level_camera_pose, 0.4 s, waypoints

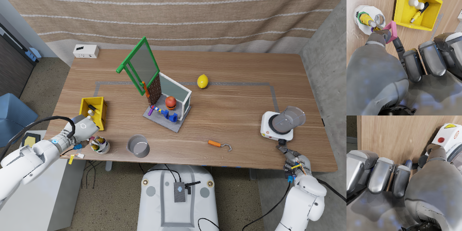R 499 831 206, -41 63 66, -79 -61 9, 42, tips -58 -136 238, -55 -189 239, -26 -143 137, -5 -145 133, 14 -152 126. L -360 693 229, -44 89 15, 33 1 94, 7, tips -54 161 213, -55 177 214, -29 154 120, -8 155 117, 11 162 110. Camera 863, -2 91 42, 100 2 0
R625708302459563566421439509042t500500500i500500500m500500500r500500500l500500500 L410673307456589515533501594007t500500500i500500500m500500500r500500500l500500500

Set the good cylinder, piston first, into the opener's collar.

R625708302459563566421439509045t500499500i500501500 L409673308461588525555500584000
